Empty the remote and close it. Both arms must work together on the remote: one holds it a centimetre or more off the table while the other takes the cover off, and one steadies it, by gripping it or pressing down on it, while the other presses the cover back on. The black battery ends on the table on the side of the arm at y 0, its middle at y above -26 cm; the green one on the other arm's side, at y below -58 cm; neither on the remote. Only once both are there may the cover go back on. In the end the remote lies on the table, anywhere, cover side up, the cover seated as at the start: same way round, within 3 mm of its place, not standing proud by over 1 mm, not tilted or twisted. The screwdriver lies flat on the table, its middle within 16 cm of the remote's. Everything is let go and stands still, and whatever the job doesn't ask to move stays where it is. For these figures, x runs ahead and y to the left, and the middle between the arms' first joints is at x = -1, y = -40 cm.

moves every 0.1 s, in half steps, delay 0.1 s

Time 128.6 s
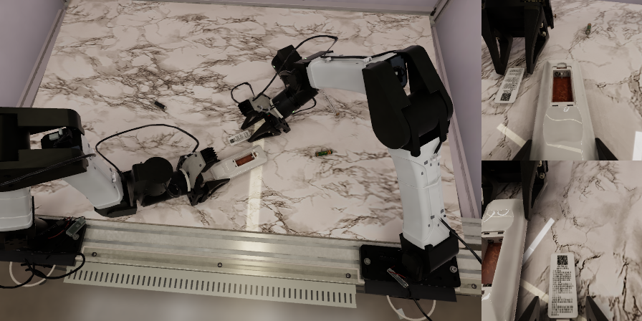C565 R505677348426558466460502592039 L491677322583538540543499410051

L505498490
L505498490
L505498491
L505498491
R502498502502500500476 L505498491
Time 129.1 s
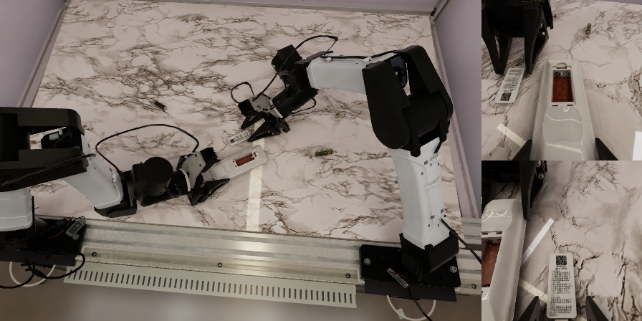C565 R505677348426558467460502592039 L491677322583538540543499410051

R502498502502500500476 L505498490
R502498500500500498484 L505498490
R502498500500500498494 L505498490
R502498500500500498494 L505498491
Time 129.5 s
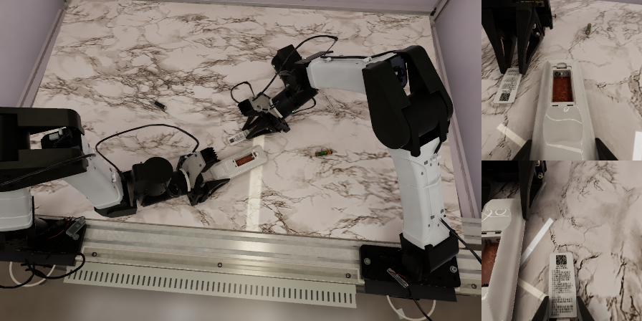C565 R505677348426559467460501592023 L491677322583538540543499410051

R502498500500500498494 L505498491
R502498500500500500504 L505498490
L505498490
L505498490
L505498491
L505498491
L505498491
L505498490
L505498490
R500472500 L505498490
R500448500 L505498491
R505428488501498494500 L505498491
R506412477505496491500 L505498490
R513418465509494485500 L505498490
R514434455508492481500 L505498491
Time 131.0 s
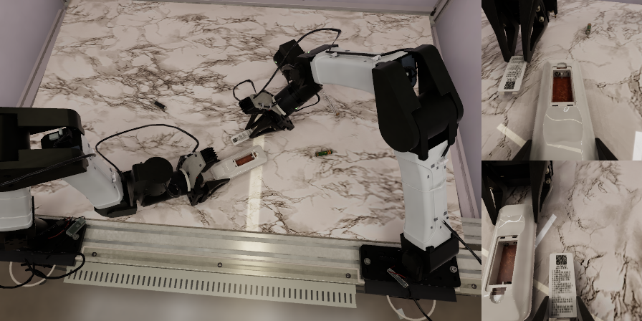C565 R507671346430563467460504592023 L491677322583538540543499410051

R517458448506492479500 L505498490
R518484454500494482500 L505498491
R518498458499496484500 L505498491
R513500467499498488500 L505498491
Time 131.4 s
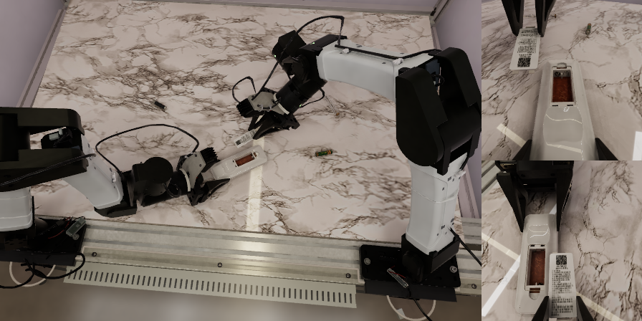C565 R509664340438571468458504590023 L491677322583538540543499410051

R509496467499498492500 L505498490
R503490472501498494500 L505498490
R500488480 L505498491
R496492482 L505498490
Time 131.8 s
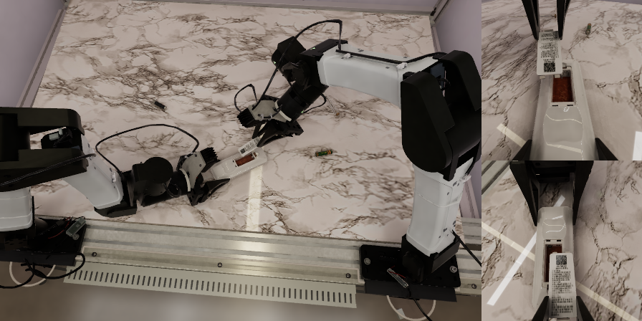C565 R511664336442575468456505590023 L491677322583538540543499410051

R494496480 L505498490
R492500479 L505498491
R490496483 L505498491
R488492495 L505498490
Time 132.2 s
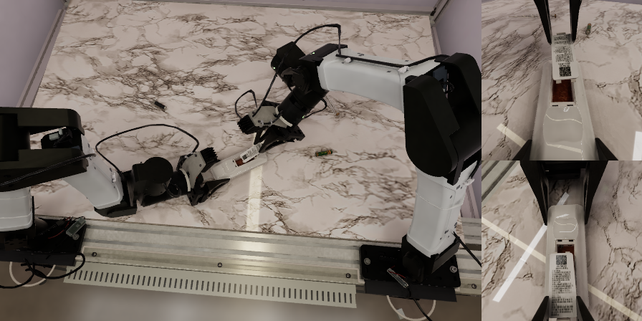C565 R512666332445576466456508589023 L491677322583538540543499410051

R488488503501502506500 L505498490
R488488505501502506500 L505498491
R488488503501500506500 L505498491
R488488503501500506500 L505498491
R488488503501500506500 L505498490
R488488503501500506500 L505498490
R490488503501500506500 L505498490
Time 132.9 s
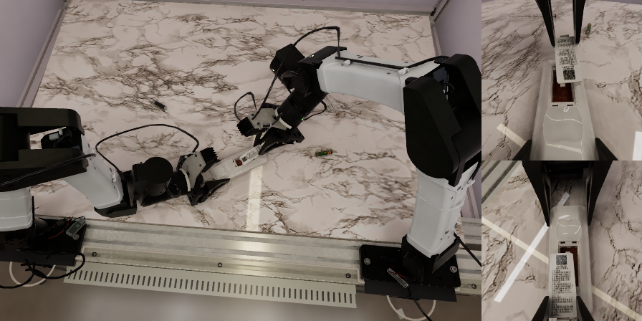C565 R511666332444576466456508590023 L491677322583538540543499410051

R490488503501500506500 L505498490
R492490503501500506500 L505498491
R494490503 L505498491
R496492502 L505498490
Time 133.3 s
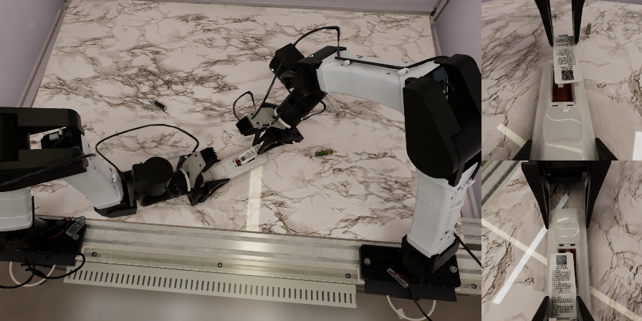C565 R511665332443575466456508590023 L491677322583538540543499410051

R498494502 L505498490
L505498490
L505498491
L505498491
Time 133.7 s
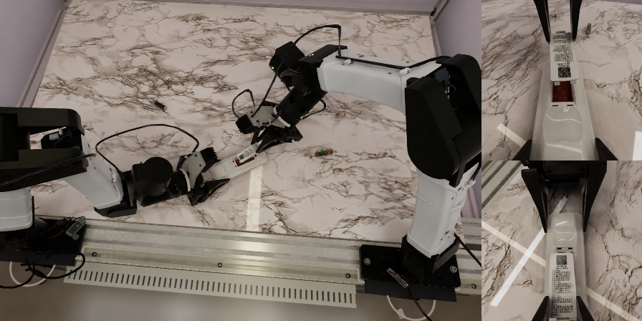C565 R510664332442574466456506590023 L491677322583538540543499410051

L505498491
L505498490
L505498490
R498508498 L505498491
R494512497500502498500 L505498491
R494512499 L505498491
R492518497498504498500 L505498490
R493522495498504496500 L505498490
R495524494498504496500 L505498491
